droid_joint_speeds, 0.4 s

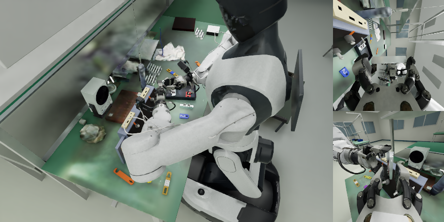R joints -37 -26 -3 -130 -32 20 -25, 346 -18 305, 63 77 10, 77 -63 -10, 30. L joints -13 -39 46 -123 -64 -31 19, 369 11 296, 48 -87 -12, 1 -13 99, 97. Camera 48 628 995, 26 -56 -79, -91 -41 0

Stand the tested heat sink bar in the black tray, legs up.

[0.02, -0.08, 0.02, 0.04, 0.02, 0.02, 0.04, 0.79, 0.00, 0.00, 0.00, 0.00, 0.00, 0.00, 0.00, 0.54]
